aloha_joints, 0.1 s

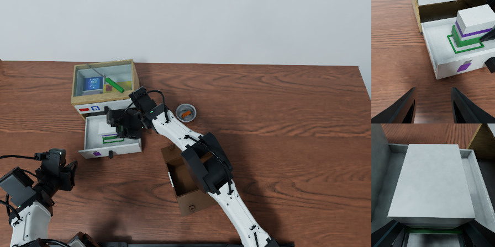R joints 40 151 124 -25 -40 -47, 413 227 52, -4 80 -60, 98 14 11, 52. L joints 43 68 23 -5 40 36, 265 357 101, 80 -11 -59, -13 -99 1, 39. Camera 18 -35 879, 46 1 -89, 2 -100 -1
[0.749, 1.179, 0.394, -0.093, 0.696, 0.620, 0.43, 0.700, 2.637, 2.164, -0.429, -0.702, -0.825, 0.57]

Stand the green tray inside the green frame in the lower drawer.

[0.749, 1.179, 0.394, -0.093, 0.696, 0.620, 0.44, 0.702, 2.678, 2.229, -0.482, -0.700, -0.852, 0.12]
